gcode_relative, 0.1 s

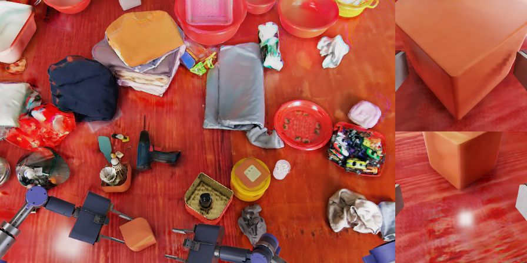R 203 65 57, 25 86 -44, 96 -28 -1, 82. L 257 234 45, -26 -86 -45, -96 29 -1, 76. Camera -20 -24 1284, 47 0 -88, -3 -100 -1

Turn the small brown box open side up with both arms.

T1 G91 G1 X0.0 Y0.0 Z0.0 A0.0 B0.0 C0.0 S82.7
T2 G91 G1 X-2.1 Y-10.1 Z0.1
